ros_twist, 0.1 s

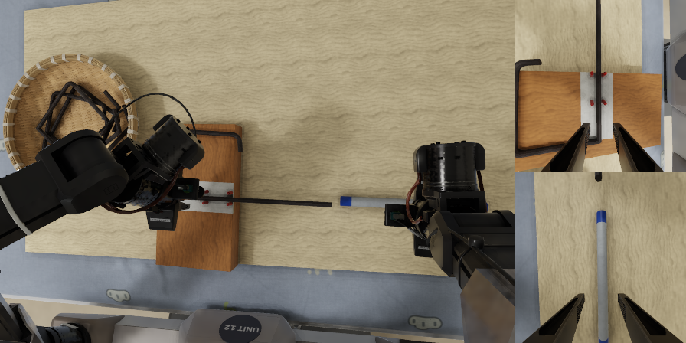R 229 -323 83, -1 1 -100, 100 -6 -1, 38. L 255 61 123, -19 1 -98, -98 5 19, 25. Camera 297 -206 736, 0 22 -98, -2 -97 -22

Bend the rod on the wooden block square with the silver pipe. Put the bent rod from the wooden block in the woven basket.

right_twist: {linear: {x: 0.012, y: 0.003, z: -0.078}, angular: {x: 0.00, y: 0.00, z: 0.00}}
right_gripper: {position: 0.039}
left_twist: {linear: {x: -0.015, y: 0.000, z: -0.070}, angular: {x: -0.03, y: 0.01, z: 0.01}}
left_gripper: {position: 0.026}
